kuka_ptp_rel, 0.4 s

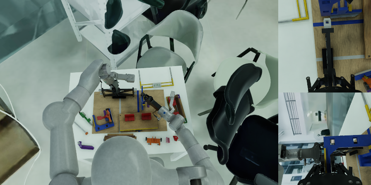R joints 3 29 -26 -82 113 23 17, 499 -90 128, 73 68 0, -1 0 -100, 13. L joints -86 8 113 -39 -40 18 -65, 552 62 113, -1 -25 -97, -100 5 0, 8. Camera 18 -35 1278, 40 -2 -92, -7 -100 -1

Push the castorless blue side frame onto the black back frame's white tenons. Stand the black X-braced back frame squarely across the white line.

R: PTP_REL {A1 0.09, A2 -0.20, A3 -0.08, A4 -0.04, A5 -0.12, A6 -0.04, A7 -0.01}
R: GRIP(0.0)
L: PTP_REL {A1 0.09, A2 0.00, A3 0.09, A4 0.01, A5 0.08, A6 0.43, A7 0.21}
L: GRIP(0.0)
